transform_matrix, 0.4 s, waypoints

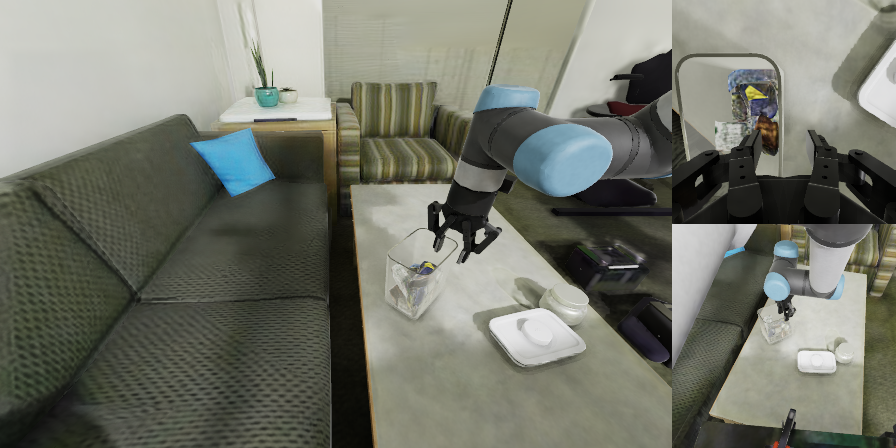R 775 65 177, 5 4 -100, -81 -58 -6, 41. Camera 385 371 529, 82 -14 -55, -17 -98 -1
matrix: 0.578 -0.815 0.047 0.775 -0.816 -0.577 0.039 0.065 -0.004 -0.061 -0.998 0.177; gripper: 0.041

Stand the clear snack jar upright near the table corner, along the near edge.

matrix: 0.578 -0.815 0.045 0.779 -0.816 -0.576 0.039 0.070 -0.006 -0.059 -0.998 0.140
